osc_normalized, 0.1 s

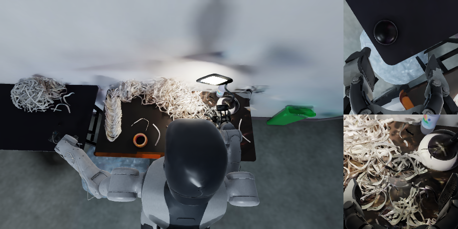R 456 -252 214, 81 9 -58, 12 -99 1, 121. L 244 767 101, 23 43 -88, 88 -47 0, 78. Camera 26 42 1253, 37 2 -93, 4 -100 -1

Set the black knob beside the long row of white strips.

[0.000, 0.000, 0.000, 0.000, 0.000, 0.000, -1.00, -0.025, 0.090, -0.099, -0.010, 0.007, 0.007, -0.29]
